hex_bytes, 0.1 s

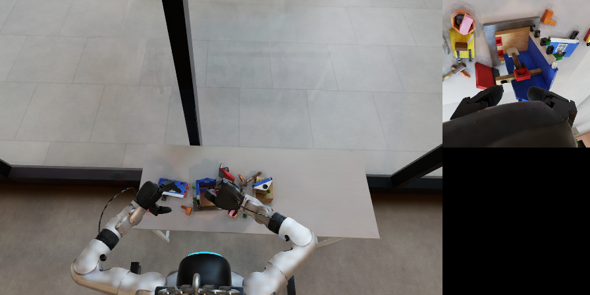R 5 938 293, -27 83 49, -96 -28 -6, 35, tips -21 65 130, -22 106 124, -51 43 53. L -146 889 250, 78 62 -4, 46 -54 70, 64, tips 22 40 128, 20 110 127, 47 33 51. Camera 1110, 1 89 45, 100 -2 0

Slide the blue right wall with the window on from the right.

7EF7F57DD7A77FC88497480080080080080080080080080089B7F684C83285D78E1498037D57FC8098237FF800800800
